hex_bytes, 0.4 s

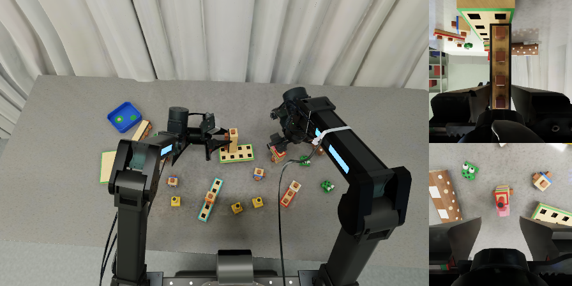R 223 757 359, 4 99 14, -92 9 -37, 54. L 30 787 397, 96 26 8, -9 2 100, 32. Camera 936, -2 90 43, 100 2 0

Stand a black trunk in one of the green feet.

6DB7FB91D78FAAA7535CD99C7E68838B480781AFFF
